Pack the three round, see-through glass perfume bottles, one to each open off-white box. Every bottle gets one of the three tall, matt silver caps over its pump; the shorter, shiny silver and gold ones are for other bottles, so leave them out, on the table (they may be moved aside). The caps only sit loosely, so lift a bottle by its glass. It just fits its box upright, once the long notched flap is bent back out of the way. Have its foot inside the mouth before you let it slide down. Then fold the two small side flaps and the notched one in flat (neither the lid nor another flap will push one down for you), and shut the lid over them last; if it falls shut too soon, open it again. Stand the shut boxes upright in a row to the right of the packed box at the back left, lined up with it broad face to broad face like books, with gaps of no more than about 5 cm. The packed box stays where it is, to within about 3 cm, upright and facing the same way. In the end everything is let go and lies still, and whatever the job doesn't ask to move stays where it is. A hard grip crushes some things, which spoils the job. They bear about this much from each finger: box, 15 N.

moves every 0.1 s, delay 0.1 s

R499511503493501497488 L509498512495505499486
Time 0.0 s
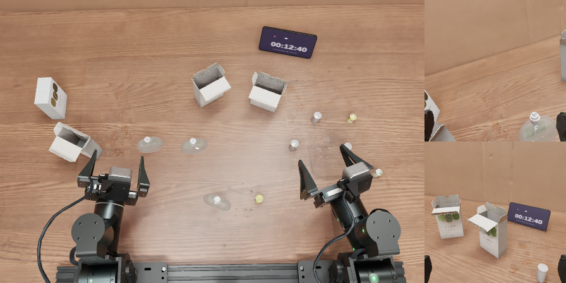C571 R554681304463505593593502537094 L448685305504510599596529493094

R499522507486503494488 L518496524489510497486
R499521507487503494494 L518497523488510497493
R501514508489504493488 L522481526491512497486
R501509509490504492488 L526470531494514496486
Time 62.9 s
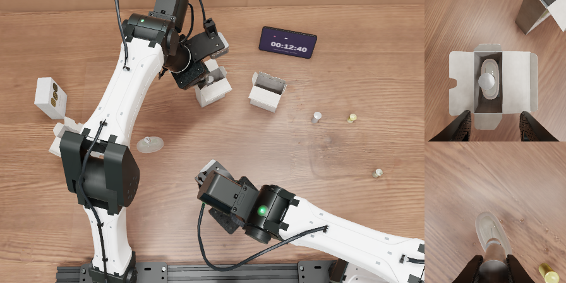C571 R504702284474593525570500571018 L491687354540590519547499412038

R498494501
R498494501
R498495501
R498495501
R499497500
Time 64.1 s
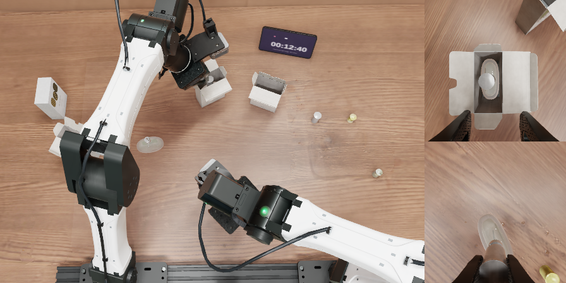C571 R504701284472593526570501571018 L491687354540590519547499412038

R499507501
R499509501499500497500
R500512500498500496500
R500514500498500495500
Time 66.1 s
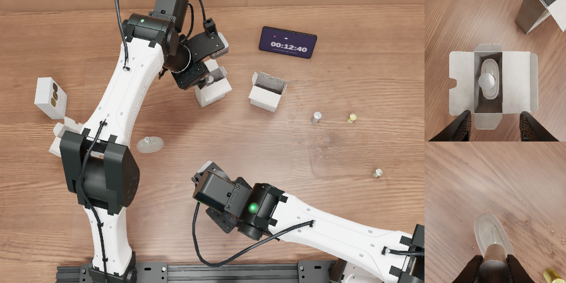C571 R504706284477595523570500571018 L491687354540590519547499412038

R499499501500500500522 L525510514508499507495
R499499501500500500512 L528513516508498508493
R498483501501500502500 L527517513507497510493
R497468501501500503500 L521518517508496511493
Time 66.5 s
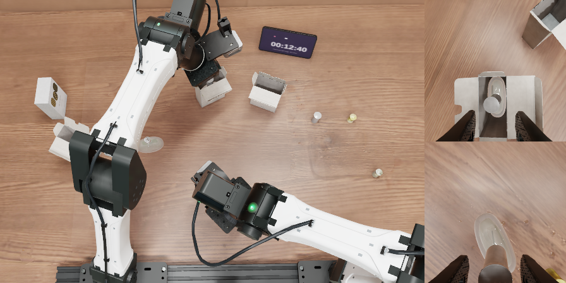C571 R504706284478595523570500571039 L499687357536589528545509411030

R495459502502500504500 L516515519509495511493
R504459511504503505500 L519514521510495512493
R516464519506507505500 L523514523512495512493
R519474518505507503500 L518513519510495510493
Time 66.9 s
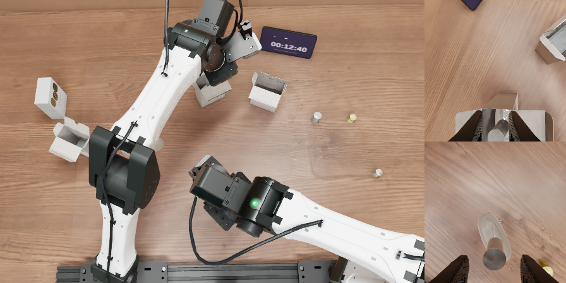C571 R504697285478595523571500570039 L507690362528588538545523414020

R525485520504508502500 L514510518510495510493
R530494522502508502500 L512506521512495510494
R535499522501509502500 L513503523513495510495
R537504519500508502500 L508520513508496509495
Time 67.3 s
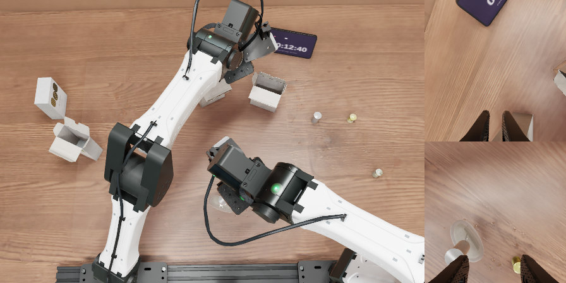C571 R511692294478593529579499561039 L513692368520585549544537418011

R536506518500507501500 L500537505503497507495
R536505519500507501500 L492552498498498507495
R525504510500504501500 L490549493495499507500
R525505510500504502500 L493524495498499505500
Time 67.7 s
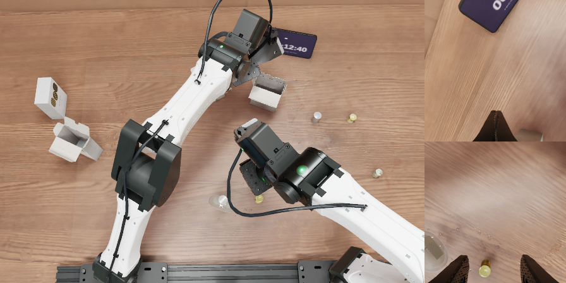C571 R523692303482593533586498552039 L515698370516582555543544421000

R528506514501506502500 L495504498500499502500
R534507518501508502500 L495495499502499501506
R534511518500508501505 L492494497
R534514517499508501505 L489493496500500500500
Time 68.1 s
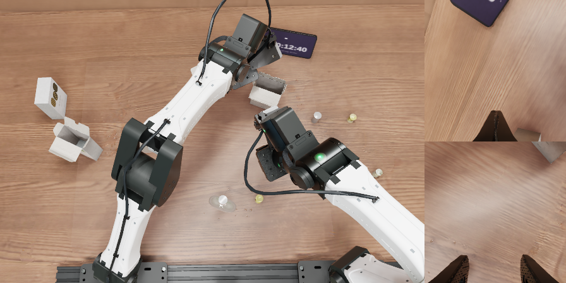C571 R532693310484592537590499543040 L515700370515583554543544421000

R533518517498508500500 L486490495
R522518508496504500500 L488489496
R522520508496504500500 L486490495
R526520511497506501500 L487492493
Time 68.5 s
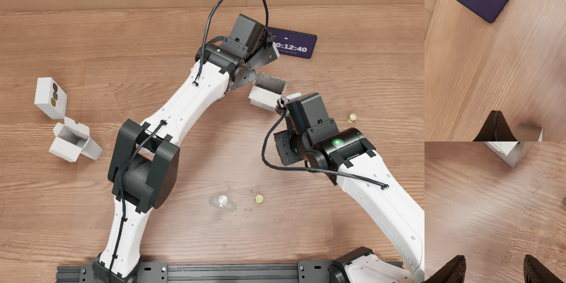C571 R541695318487591540594499533044 L513699369514583555543544422000

R532521516498508501500 L487492492
R532521517498508501500 L486491493
R530519518498508501500 L487491494
R529517519499508502500 L487491494
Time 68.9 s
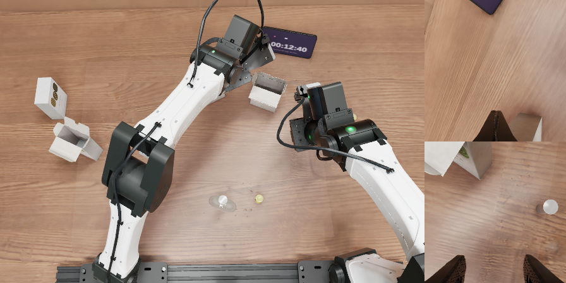C571 R551699327491590543598499522044 L510698367514583554543544421000

R519512512499505502500 L490493495
R519512513500505502500 L493495496
R522513516500506502500 L495495497
R529517518500509502500 L495496497
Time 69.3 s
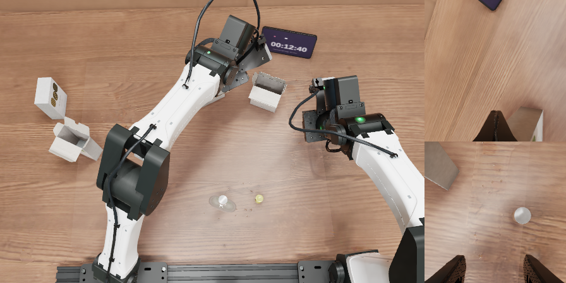C571 R559703333494590544599500513044 L508697367514583554543544421000

R519512512499506502500 L495494498
R507504506 L495492498
R499498503 L490492496
R499498502 L486494493
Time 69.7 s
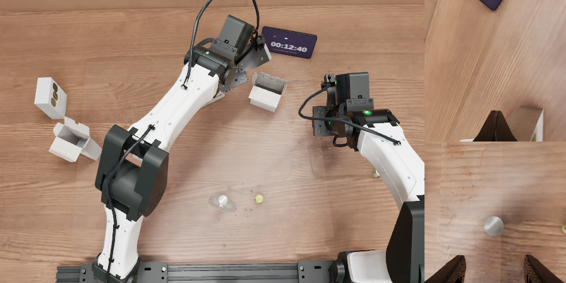C571 R566707336497590543600500506044 L508697366514583554543544421000

R499499501 L484496492
L484498492
L487504493
L489509493
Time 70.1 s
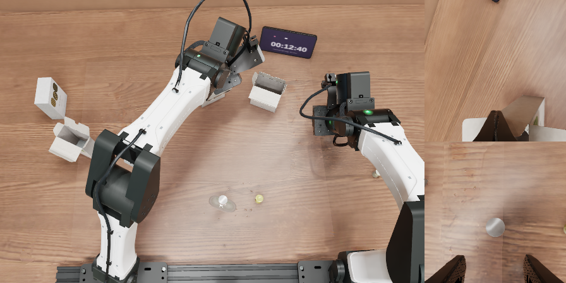C571 R565707336496590543600502506044 L504696364514582555543545422000

L492511496499499500500
L493512499499498500500
L497519499498498501500
L498530498496499503500
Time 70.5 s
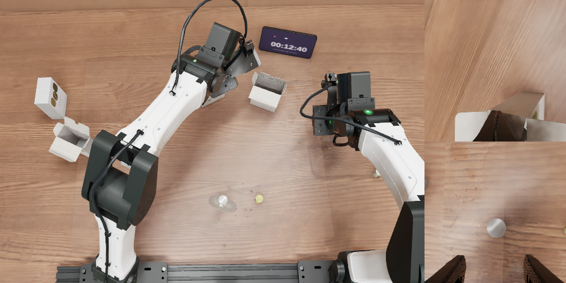C571 R565707337495590543600502507044 L502698364514582555544545422000

L498520497497499502500
L498508497499499501500
L498493498500499500500
L497478499501500499500
